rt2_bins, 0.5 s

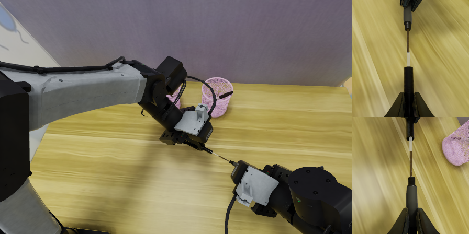R 190 -129 81, 63 46 -63, 78 -38 50, 9. L 250 -17 79, -32 -66 -68, -90 43 1, 10. Camera 59 -5 550, 49 10 -86, 10 -99 -6

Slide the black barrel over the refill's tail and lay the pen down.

0 128 128 128 128 129 127 245 127 127 128 128 128 128 241
